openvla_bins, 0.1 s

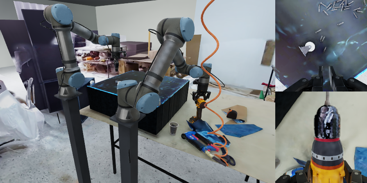R 502 91 1260, 0 93 38, 99 -4 11, 62. L -196 -200 1458, 0 92 38, 28 37 -89, 16. Camera 769, 0 -93 -38

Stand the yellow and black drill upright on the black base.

128 126 127 128 128 128 66 128 128 128 128 128 128 46
